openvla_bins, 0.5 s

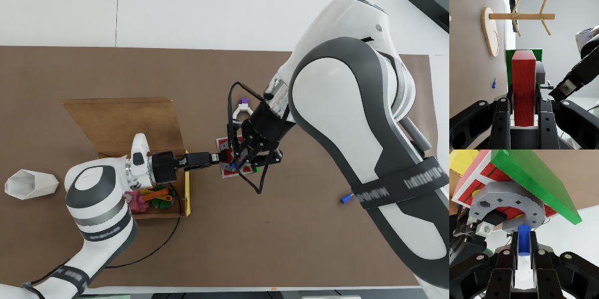R 29 30 515, -45 63 64, 81 58 0, 15. L -7 21 565, 98 -15 12, 9 -17 -98, 28. Camera 751, 2 -15 -99

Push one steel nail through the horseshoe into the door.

128 128 128 128 128 128 117 128 128 128 128 128 128 0
